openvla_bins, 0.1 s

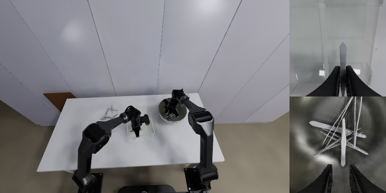R 177 129 983, -16 65 74, 52 69 -50, 22. L -58 235 903, -1 64 77, 18 75 -63, 6. Camera 913, -1 -62 -78

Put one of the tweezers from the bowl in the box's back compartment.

127 129 130 126 128 128 53 128 129 130 128 128 128 0
